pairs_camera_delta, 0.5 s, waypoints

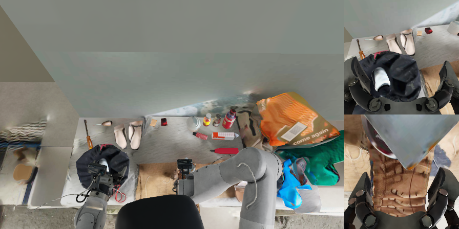R 71 336 1224, -1 17 99, 100 -2 1, 105. L -259 209 1097, 17 -74 66, 99 15 -8, 126. Camera 1281, 0 -45 -89

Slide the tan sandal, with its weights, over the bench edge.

R: position x=+86 y=+66 z=-35 rotation rx=+0.2 ry=+0.1 rz=+0.4 grip=-39
